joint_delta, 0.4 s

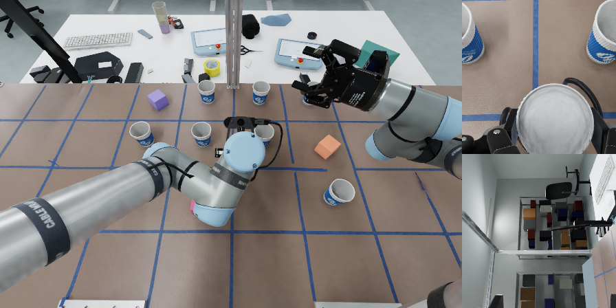R joints 72 -70 108 -223 -12 94, 606 -150 426, 49 87 0, 0 0 -100, 87. L joints -121 -111 -107 -25 105 -27, 539 -21 146, 50 0 -87, -1 -100 0, 62. Camera 201 0 734, 49 0 -87, 1 -100 0

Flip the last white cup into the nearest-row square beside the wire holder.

R500500500500500500501 L500494497508500500499
